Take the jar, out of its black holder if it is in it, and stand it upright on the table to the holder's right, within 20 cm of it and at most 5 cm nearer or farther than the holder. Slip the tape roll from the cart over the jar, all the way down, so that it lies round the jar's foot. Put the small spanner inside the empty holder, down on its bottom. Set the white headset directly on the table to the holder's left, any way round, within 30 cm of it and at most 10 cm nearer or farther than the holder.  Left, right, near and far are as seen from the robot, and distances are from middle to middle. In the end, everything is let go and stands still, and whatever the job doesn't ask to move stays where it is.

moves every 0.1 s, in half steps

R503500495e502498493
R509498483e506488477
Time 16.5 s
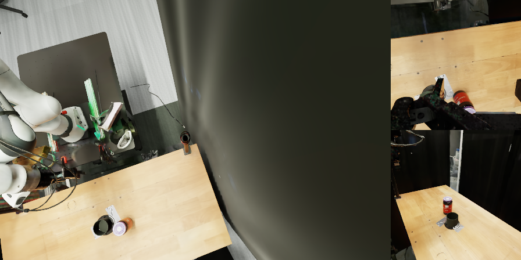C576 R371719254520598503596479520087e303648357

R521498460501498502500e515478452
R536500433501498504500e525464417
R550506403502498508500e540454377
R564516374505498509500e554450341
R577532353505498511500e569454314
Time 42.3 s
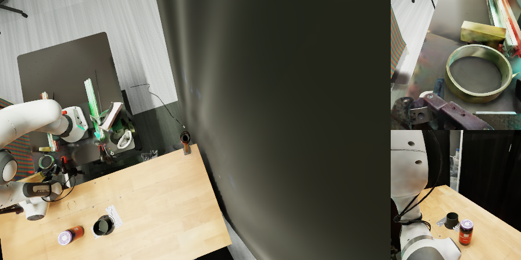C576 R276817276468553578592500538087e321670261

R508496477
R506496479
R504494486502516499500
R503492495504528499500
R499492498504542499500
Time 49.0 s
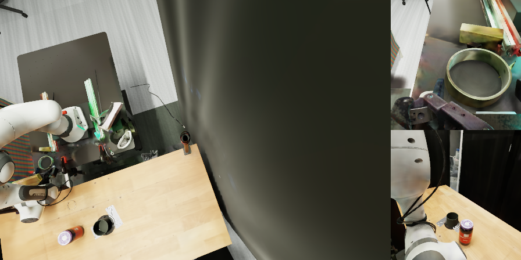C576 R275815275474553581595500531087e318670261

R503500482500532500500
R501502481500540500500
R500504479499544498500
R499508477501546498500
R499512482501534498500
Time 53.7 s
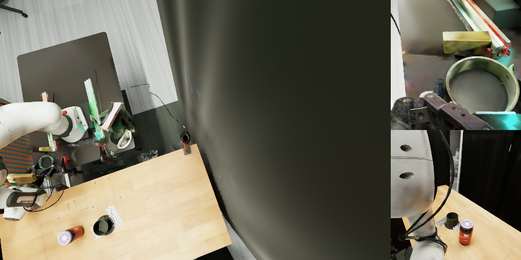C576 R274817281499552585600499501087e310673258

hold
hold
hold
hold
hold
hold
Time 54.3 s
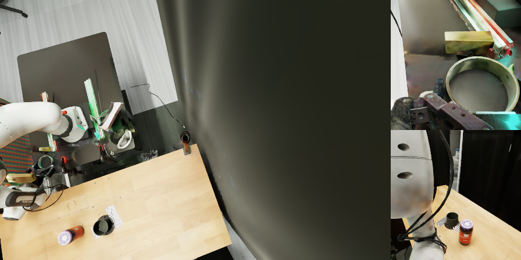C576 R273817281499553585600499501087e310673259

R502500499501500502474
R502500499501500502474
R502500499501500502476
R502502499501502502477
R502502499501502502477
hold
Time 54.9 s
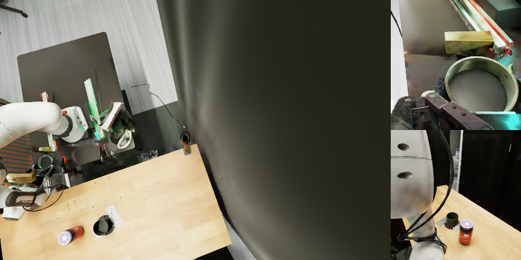C576 R273817281499553585600500501084e310673259

hold
hold
hold
R505476494
R507450489
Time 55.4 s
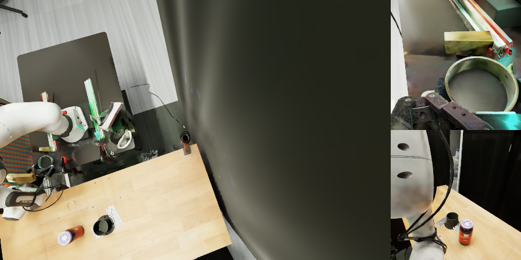C576 R273816281499553585600500500084e310672260

R518420478500498500490
R529394470
R549378460500494500490
R563370454499492498490
R575368450499490498490
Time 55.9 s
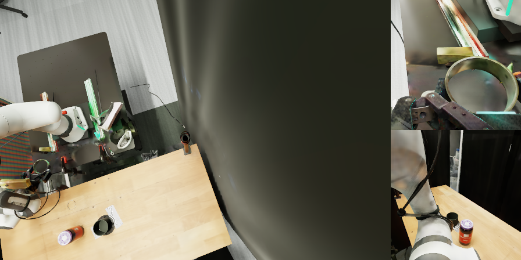C576 R280800273498553585600500502084e313662269

R581370450500490500490
R583378443
R585384437502500499490
R578406433501506498490
R574426434501512498490
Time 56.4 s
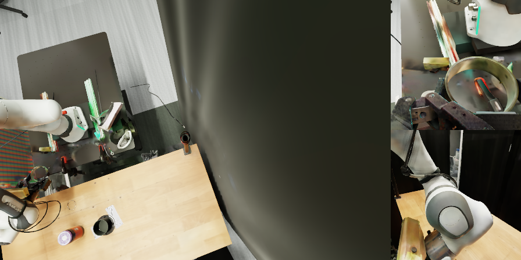C576 R295779262495554584600502505084e317653280

R570440435503516497490
R551462453505514496490
R551470449505516496490
R558474443505520496490
R566474430505524496490
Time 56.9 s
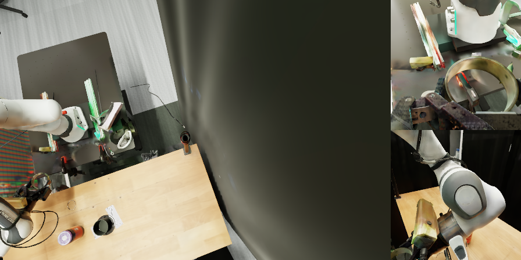C576 R304772253503555583600501495084e317653280

R553482442505518496490
R554486438505520496490
R559486432507524496490
R566484421507528496490
R550490437507522496490
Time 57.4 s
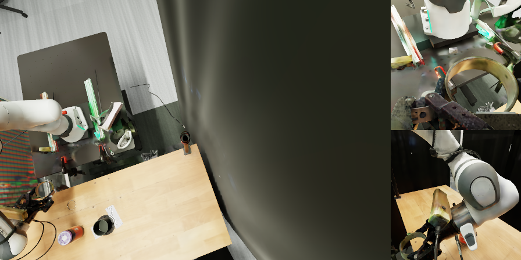C576 R314768242515555582598501481084e318656276

R549490433507522496490
R554488429507526496490
R563486418505530496490
R549488435505522496490
R548488431505522496490
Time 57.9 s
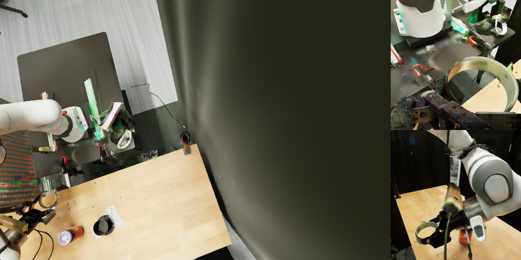C576 R322766231527555579594501466084e319659271

R553488426506526498490
R559488417506530498490
R558488407507536502490
R554490402507540504490
R542494418509532503490
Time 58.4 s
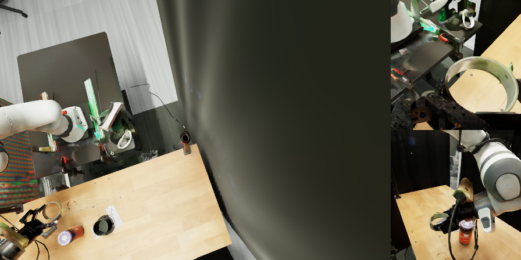C576 R331763218542556571585505447084e318663267

R536496418510534505490
R533500415511538509490
R531500409510542514490
R526502406511544515490
R523506405509544516490
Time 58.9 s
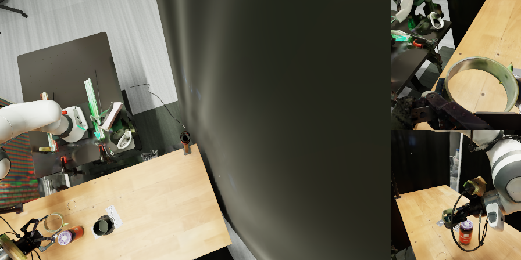C576 R336762204554557562567515427084e317667263

R521510404508546519490
R521512404508546519490
R523512403508546520490
R522516408508542519490
R522520414507538517490
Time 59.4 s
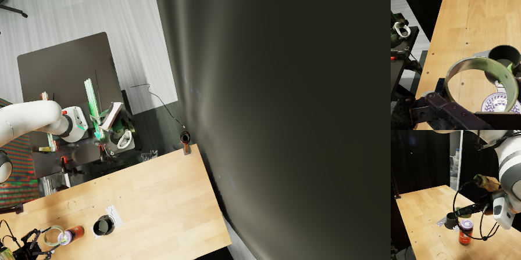C576 R339763189563562547540527412084e317670261

R518534434505526511490
R515544454502516508490
R513548467501510504490
R511538476
R511532480
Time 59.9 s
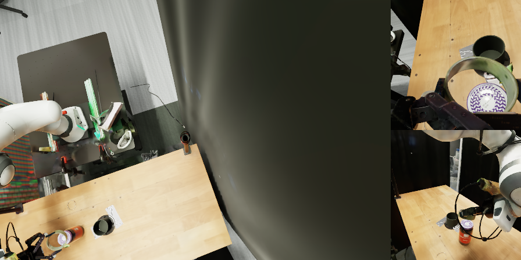C576 R340768184564563543529531410084e317672259

R511528480
R511528482
R511528482
R511530482
R511530482
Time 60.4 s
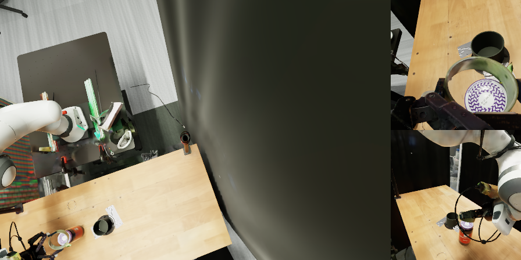C576 R339772184565564542528532409084e317674258

R512524484
R512518484
R512514484
R511510482
R511510482
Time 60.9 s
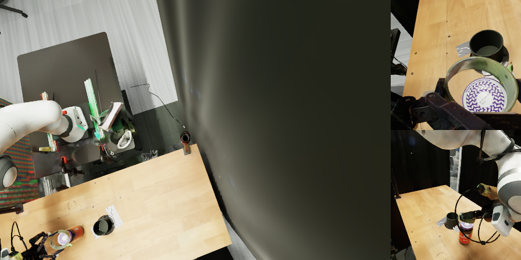C576 R340773183565563542528532409084e318675257

R509510487
R505510490
R501506496
hold
hold
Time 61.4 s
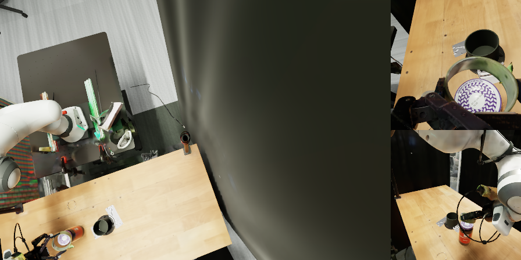C576 R341775182564564542529530409084e319677256

R497496503
R499496502
R501496504
R501496504
R501496504
R501504504
R501512502
R501522502
R502528501
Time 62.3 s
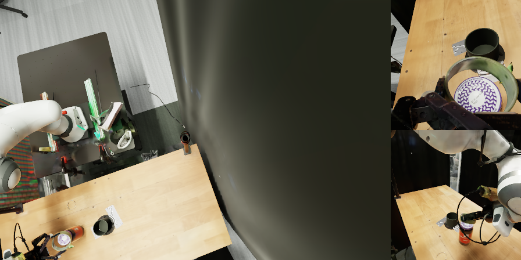C576 R341776182564564542529530409084e319677255

R502534499
R501536498
R501528496
R500518494
R496510495492500494490
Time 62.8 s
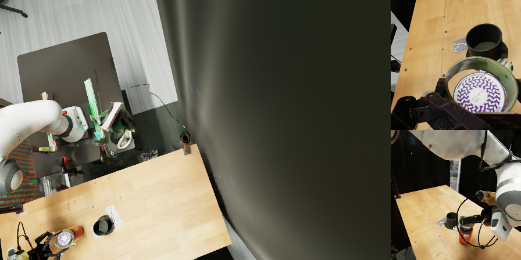C576 R341780183565563543530531410084e319679254

R494506495488498489490
R491504498485496484490
R490506503483496480490
R494506506483496478490
R497504509483494478490
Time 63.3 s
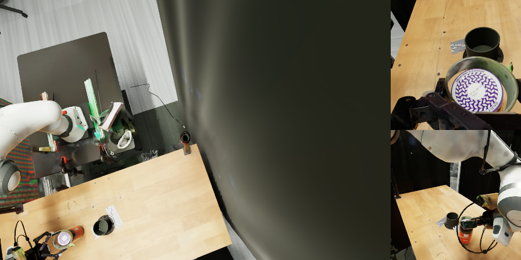C576 R339780182569560540536519409084e317679254

R497502511483494478490
R499500511483492478490
R499500511483492478490
R498498513482492476490
R500498513488496483490
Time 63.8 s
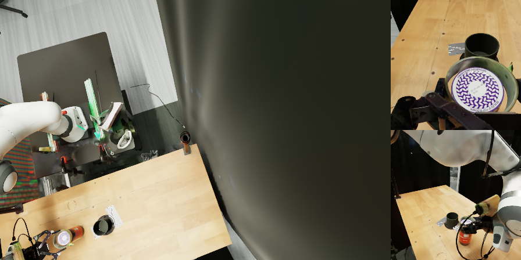C576 R338780183575555537542503410084e314680254

R499496511495498489490
R504504507498498494490
R508510506501496496490
R509518503501494496490
R509524502501492498490
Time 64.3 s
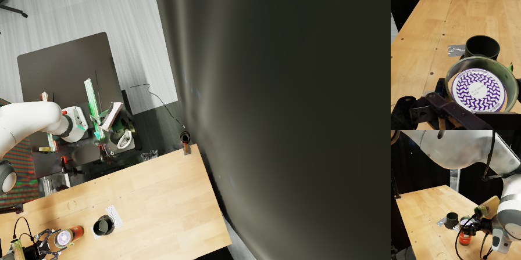C576 R339782183576554537544500410084e314681253

R506530498501488498490
R501532498502484499490
R498534499502478499490
R496536501502474501490
R496548501501478502490
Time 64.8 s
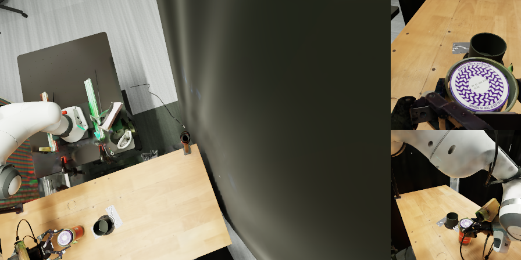C576 R340786183573553544552499415084e314687250

R496560499501480502490
R494576502502486501490
R492584502502490499490
R492588500502494499490
R493588498
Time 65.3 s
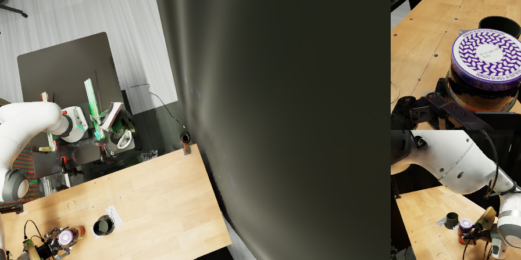C576 R340799184570552549557500418084e313696246

R492578494
R493570492
R495556491
R495544491
R497532489
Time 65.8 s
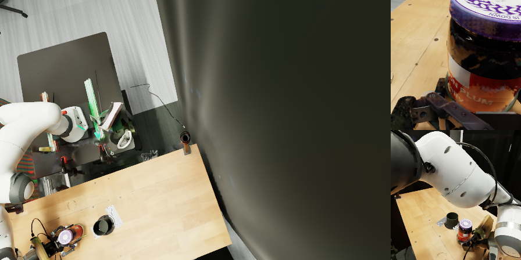C576 R340809185570551550558501419084e313704244

R497526489
R497518489
R497514490
R497510490497500503514
R497510490
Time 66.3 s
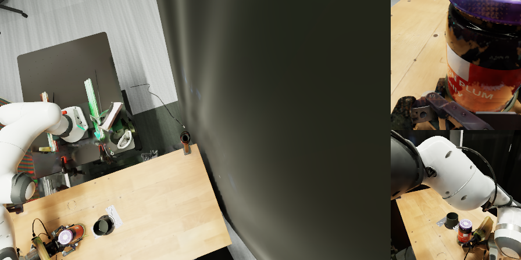C576 R340811185570552550558500419086e312706244

R498508492
R498508492
R496508495
R496506499
R496504499
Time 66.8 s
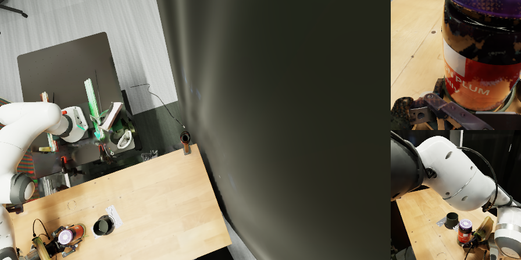C576 R339811184569553549558499419087e312706244

hold
hold
hold
R484496488
R465490475
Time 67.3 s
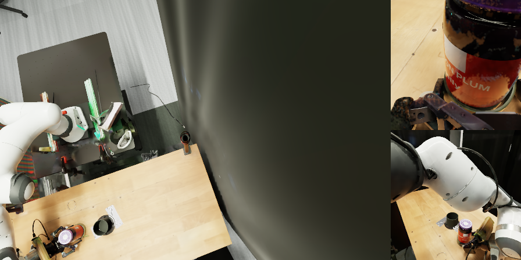C576 R338812183569554549558499419087e311707244

R449468463
R438448460
R445414464
R456390472
R476366482
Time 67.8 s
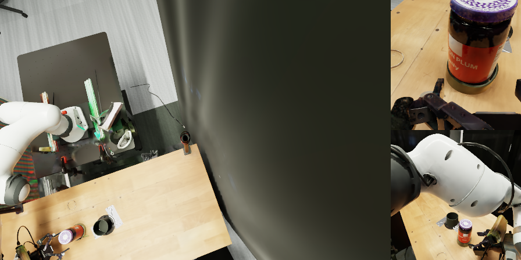C576 R328801176570554548557498418087e305708244

R491350492
R501338502
R502330508
R502376512
R503424516
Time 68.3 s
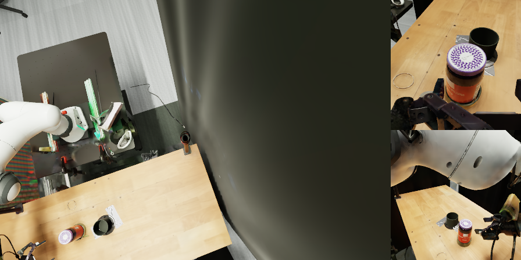C576 R327775172568555548558498419087e304699246

R503466518506500498500
R504490522508500498500
R504494522508502498500
R506492519507500496500
R505488515
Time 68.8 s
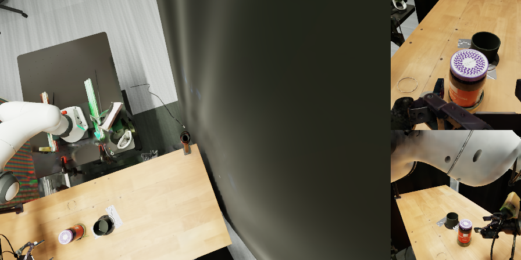C576 R327774174569553550559500419087e304697247

R504486507
R502488501
R502490499
R502492499
R502496499
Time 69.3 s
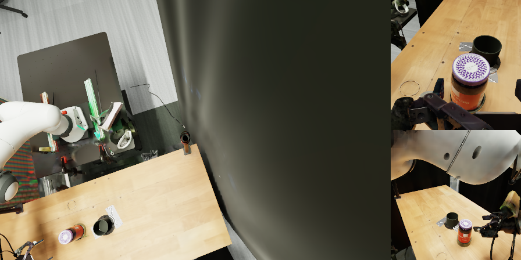C576 R327772175569553550559500419087e304696247

hold
hold
R502504499
R502504499
hold
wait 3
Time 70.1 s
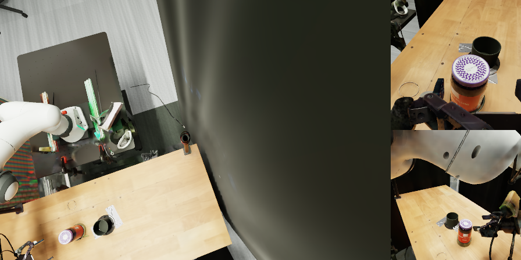C576 R327772175569552550558500419087e304695247

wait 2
R506498498e504494501
R527488500501500504500e514482504
R562472504502498506500e530466510
R603450515505496509500e548442519
R646430527506494513500e566418530
R684412549508490519500e578398545
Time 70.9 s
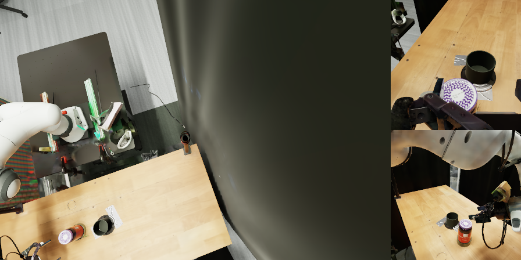C576 R343765177567552553560504420087e311690249

R712402578509488524500e589380565
R730394616509484529500e593366587
R660426600505488524500e564394573
R661424631504486526500e559388593
R669420672503484530500e551382614
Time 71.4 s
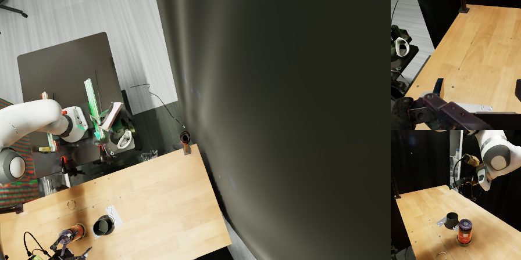C576 R383747194553557563567517428087e327672261

R694410727501478537500e550370646
R642434685497482532500e535398621
R635436724490480536500e525396645
R615442762485478540500e507396667
R570464704486484531500e494422631
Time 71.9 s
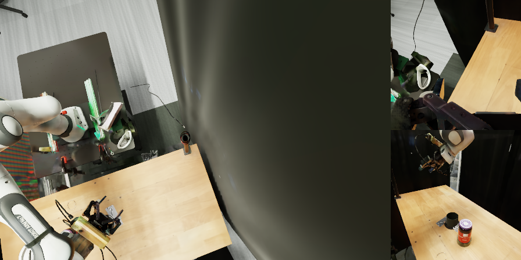C576 R416732234531565569572532438087e335654283

R562468745478482536500e478422655
R539478779470480540500e457426676
R515490715474486531500e458446638
R497498745464482534500e435450658
R463512758454484533500e407460668
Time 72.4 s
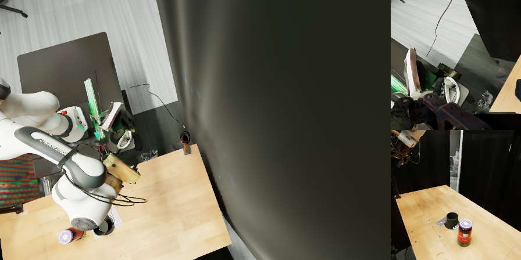C576 R426727282506577563572541443087e330644309

R429530775443484534500e377472681
R432532696451488523500e397484642
R407542677443490517500e375498638
R388554647437494513500e357514627
R370572636430494509500e336530621
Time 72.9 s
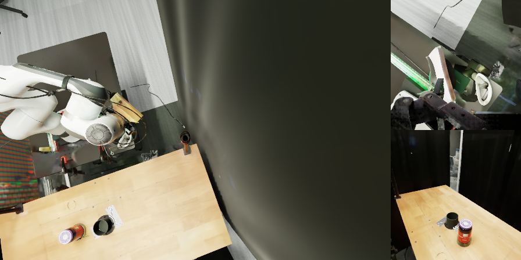C576 R414732325487591538570536438087e311641333

R360582618423496502500e318548610
R361582580422498492500e311564593
R373576536426500485500e313576571
R391568500433502479500e325584551
R415558474440502474500e345586534
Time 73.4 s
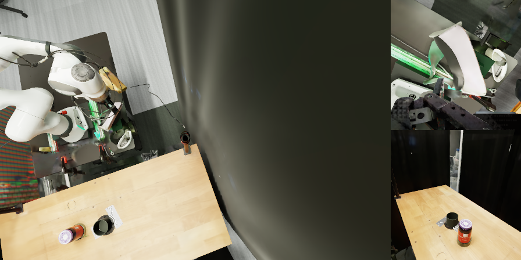C576 R390747343487599499571508430087e282650346

R436548461448502474500e368582521
R456536457456502474500e393574512
R473524458464502478500e418560506
R490512466474500483500e445544504
R500504473482498489500e471526507
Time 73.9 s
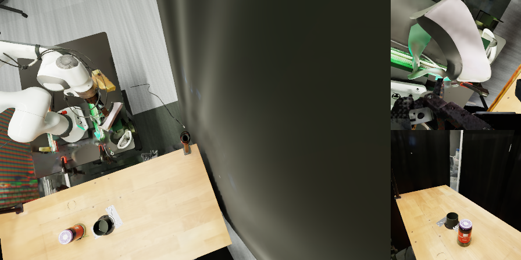C576 R380753338498598479568486428087e265661347

R507498481488498493500
R510498486490496495500
R512498490491496497500
R512498490491496497500
R508498493491496498500
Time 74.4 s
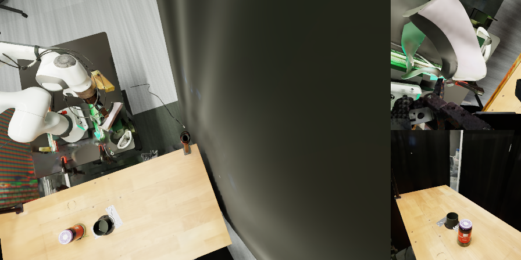C576 R381753337501597476568482429087e263663347

R506498494
R505500496
hold
hold
hold
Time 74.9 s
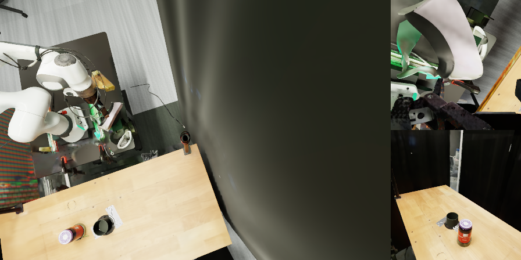C576 R381753336501597474569480430087e263663348

hold
hold
hold
hold
hold
